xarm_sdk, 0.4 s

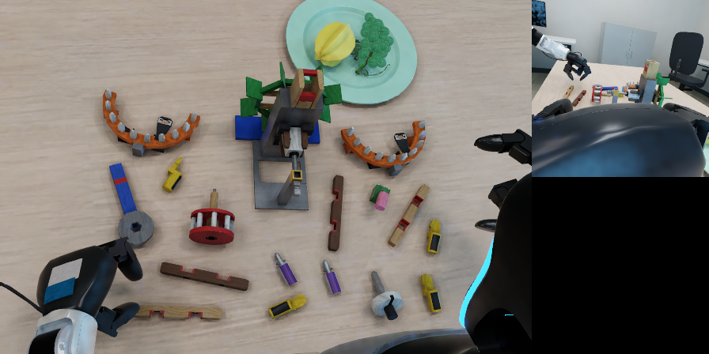R 258 -194 183, 16 99 0, 98 -16 16, 95, tips -40 25 131, -44 135 125, -59 42 53. L 152 245 45, -1 -66 -75, 100 -5 3, 25, tips 25 68 118, 26 102 121, 54 44 49. Camera 6 210 728, 41 -20 -89, -6 -98 19
right.set_servo_cartesian([258.4, -194.3, 182.9, 89.5, -80.9, 171.4])
right.set_gripper_position(850)
right.move_thumb(-39.9, 24.6, 130.9)
right.move_index(-44.3, 135.1, 124.7)
right.move_middle(-59.2, 42.2, 53.2)
left.set_servo_cartesian([151.9, 245.4, 45.3, 177.4, 41.5, 85.2])
left.set_gripper_position(227)
left.move_thumb(24.7, 68.1, 118.0)
left.move_index(25.9, 101.8, 120.8)
left.move_middle(54.4, 44.3, 48.7)

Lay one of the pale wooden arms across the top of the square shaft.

right.set_servo_cartesian([258.4, -194.3, 182.9, 89.2, -80.9, 171.7])
left.set_servo_cartesian([140.2, 258.7, 37.6, 179.4, 38.1, 86.1])
left.set_gripper_position(202)
left.move_thumb(24.8, 68.0, 118.0)
left.move_index(25.9, 101.9, 120.9)
